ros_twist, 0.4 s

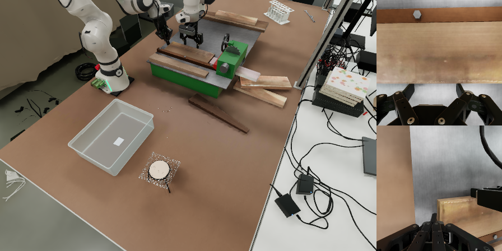R 144 -156 127, 33 1 -94, 94 0 33, 0. L 288 -106 114, 0 0 -100, -100 -2 0, 87. Camera 862 -1145 868, -30 52 -80, 87 49 -1

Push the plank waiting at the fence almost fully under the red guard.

right_twist: {linear: {x: 0.076, y: -0.002, z: 0.004}, angular: {x: 0.00, y: 0.01, z: 0.00}}
right_gripper: {position: 0.000}
left_twist: {linear: {x: 0.047, y: -0.004, z: 0.001}, angular: {x: 0.00, y: 0.00, z: 0.00}}
left_gripper: {position: 0.088}
